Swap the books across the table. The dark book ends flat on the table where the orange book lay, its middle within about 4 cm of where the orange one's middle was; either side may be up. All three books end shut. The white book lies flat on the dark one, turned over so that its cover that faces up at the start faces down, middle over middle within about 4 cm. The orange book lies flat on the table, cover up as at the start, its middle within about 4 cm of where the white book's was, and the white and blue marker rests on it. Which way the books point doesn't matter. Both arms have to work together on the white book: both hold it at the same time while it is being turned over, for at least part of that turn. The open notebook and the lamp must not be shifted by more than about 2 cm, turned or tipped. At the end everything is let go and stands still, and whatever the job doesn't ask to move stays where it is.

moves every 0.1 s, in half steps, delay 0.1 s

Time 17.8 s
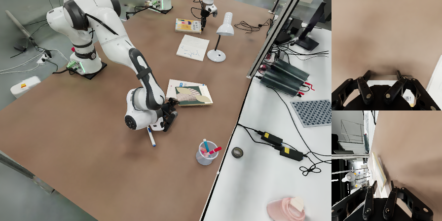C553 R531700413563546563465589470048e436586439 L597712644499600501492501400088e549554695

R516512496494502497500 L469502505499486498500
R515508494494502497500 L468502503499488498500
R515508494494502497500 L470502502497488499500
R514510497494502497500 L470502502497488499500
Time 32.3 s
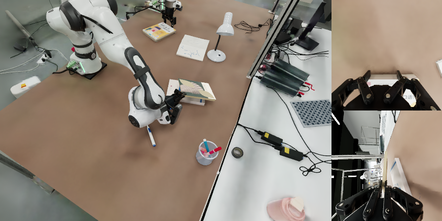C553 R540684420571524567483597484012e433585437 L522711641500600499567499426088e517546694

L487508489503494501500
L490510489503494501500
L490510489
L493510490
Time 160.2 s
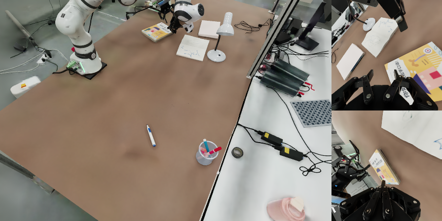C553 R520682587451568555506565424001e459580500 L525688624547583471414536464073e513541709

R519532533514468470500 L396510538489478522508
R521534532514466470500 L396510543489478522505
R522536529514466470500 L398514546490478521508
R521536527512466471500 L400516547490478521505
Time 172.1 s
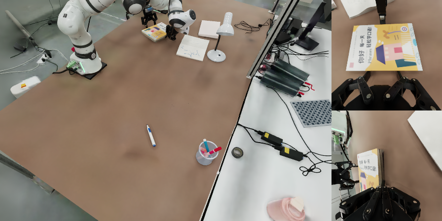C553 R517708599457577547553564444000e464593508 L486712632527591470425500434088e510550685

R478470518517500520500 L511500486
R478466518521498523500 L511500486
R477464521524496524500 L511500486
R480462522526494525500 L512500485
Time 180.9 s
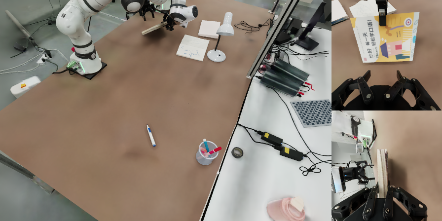C553 R509686607445559559540581457028e463588504 L482695636529590468426500433088e506542707

L497506499
L497506499
L497506499
L497506499
L497506499
L497506499
L497506499
R500490500 L497484504
R500482500 L497464508
R500466500 L506442508501498502500
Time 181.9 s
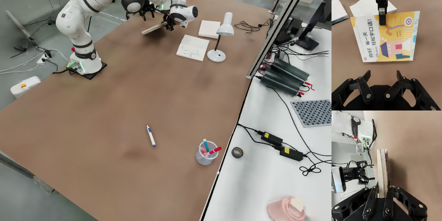C553 R509685607445558559540581457028e463588504 L481696637528591470426501433088e506542709

R499452498 L518422504
R503444471499504498490 L534410505492496497500
R509440444499510498490 L543408509489496497500
R512450415498516496490 L551412512489496497500
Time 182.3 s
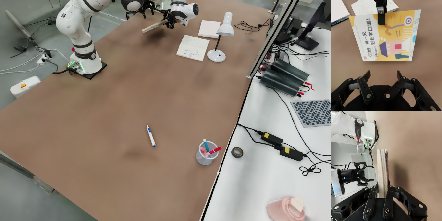C553 R510681608445558560539582458028e462586503 L482689637526593474427502431088e506540718

R507462393496518497490 L559418514491494496500
R503474384496520497490 L564424514493494495500
R499484386498520496490 L565430512494494497500
R499490390499520494490 L566438511495494498500
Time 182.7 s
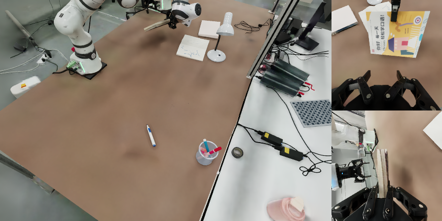C553 R515674595450558565534582453028e459579496 L489679637528592474429501429088e507540733

R501494394500520491490 L566442511496492497500
R504496394499520489490 L569448512496492497500
R504496394499522489490 L568450510497492499500
R506496393499522489490 L568454510497494499500
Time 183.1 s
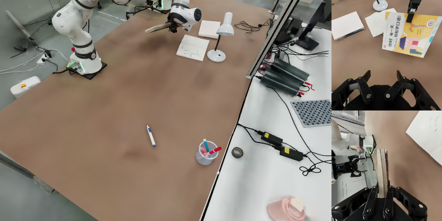C553 R517673580457557570529582451028e454573488 L498673637529592474432501427088e509541742

R506496393499522489490 L568456510497494499500
R507498391499522489490 L570458509497492499500
R508500390499522489490 L572460508497492499500
R508502390499520489490 L575462506497492499500e520516552
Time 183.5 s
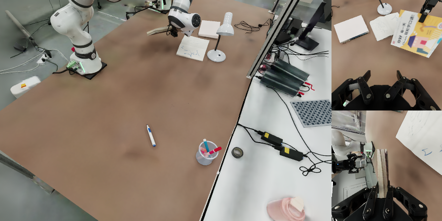C553 R520671567465556575524583449028e449568481 L507668637529592475434501425088e512542748

R509504387499520489490 L577464505498492501500e519516546
R509504387497522490490 L579468504497492499500
R510502389497522490490 L581468503498492496500
R508502390497522490490 L582470502498492496500
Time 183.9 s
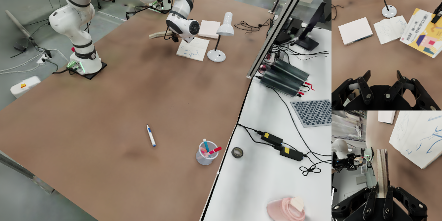C553 R523671552473555579519583448028e445566476 L517665636528593477438500422088e513543752

R508502390497522490490 L581470501497494495500
R508502390500520491490 L584470497497494495500
R506502389500520491490 L584468497499494494500
R506502389500520491490 L584468493499494494500
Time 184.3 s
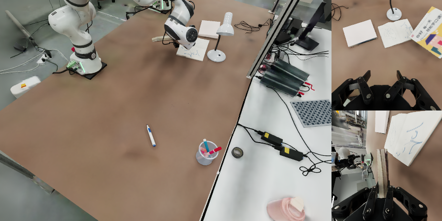C553 R527671538483555582513584447028e442564472 L527663636528594479441499419088e513544753

R504500390501520493490 L584468493499494494500
R504498390501520493490 L584472493499494494500
R502498391502520495490 L584474493499494494500
R501496394502518495490 L562480493499496494500
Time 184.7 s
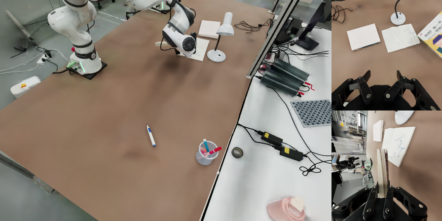C553 R531672523493554584508584447028e440564467 L538661635528594479444499417088e513544753

R501496394502518495490 L542484494499498494500
R506496393503518494490 L523488493501500493500
R508494394503518494490 L514492493501502493500
R512494392505518493490 L512492494501502493500
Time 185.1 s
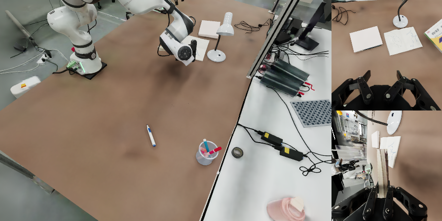C553 R532673508501552585502585448028e437564462 L542659635529594480446499416088e513544753

R515496393506518495490 L512492494502500495500
R516500392508518494490 L511494494
R519504393508518494490 L508496498
R522508394508518494490 Le517500498
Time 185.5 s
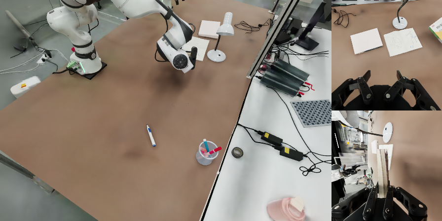C553 R535672493510551585497586449028e435565458 L544658635531593479444500417088e513544753

R522510394510518493490 Le515500499
R522510394511518494490 L493502499
R522512394511518494490 L493502499
R524512393511518494490 L496500500
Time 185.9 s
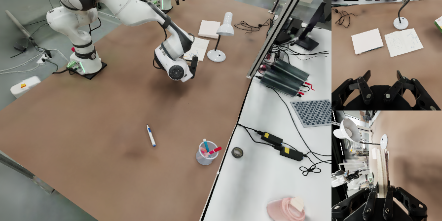C553 R538673479519548586492588453028e435569453 L544658635531593480445501416088e515544752

R524512393511518494490
R524514393511518494490
R522514394510518497490
R522518394510520497490
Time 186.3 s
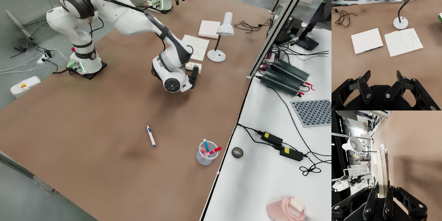C553 R541675465528544586489590457028e435574447 L544659635531593481445501416088e515544752

R521518397511520499490
R515514425509514500490
R514516432509512500490
R513516439509512500490
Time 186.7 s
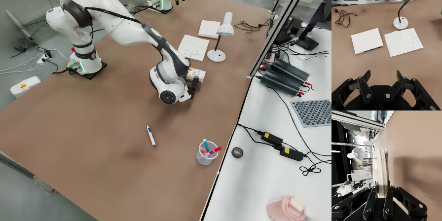C553 R544677452535540584487591462028e435580442 L544659635531593481446501416088e515544752

R513516442507512501490
R507514449507510501490 Le512502505
R504516455506508499490 Le513502507
R501516463504506500490
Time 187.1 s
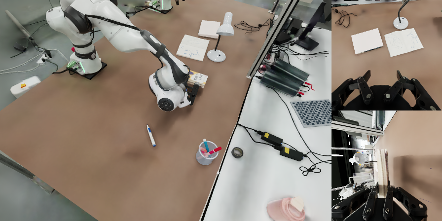C553 R546679445539538584485592465028e435584439 L544659635531593481445501416088e515544752

R502518470504506500490
R501518472504504500490
R501516475504504500490
R500516473504504500490
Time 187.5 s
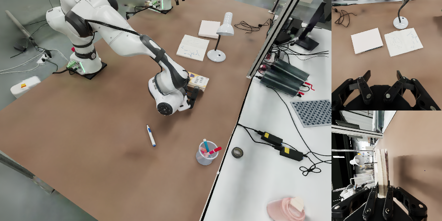C553 R546681442541537583485593466028e435588437 L544659634531593481445501416088e517544752

R500516473503506501490
R499512476
R497508481
R496506484
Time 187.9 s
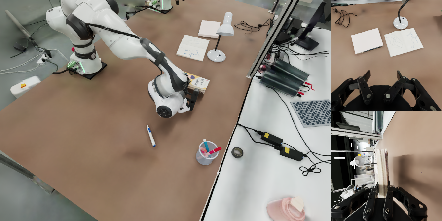C553 R547683440542536583484593467028e436590436 L544659635531593481445501416088e516544752

R495504487
R495504487
R494504489
R494504489
R496502493
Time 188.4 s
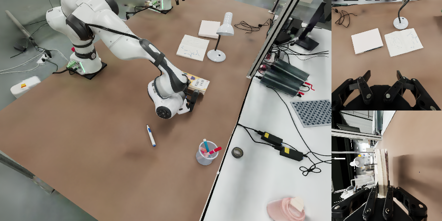C553 R547683439543536583484593468028e436590436 L544658635531593480446501416088e516544753

hold
hold
hold
hold
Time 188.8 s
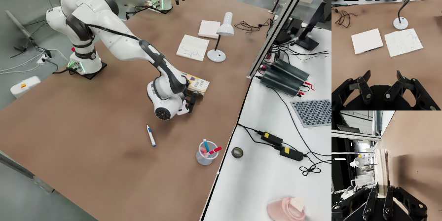C553 R546683438543536583483593468028e436591436 L544658634531593480446501416088e516544753

R501516502
R501530502
R501544502
R503554501
R502560499
R504562498
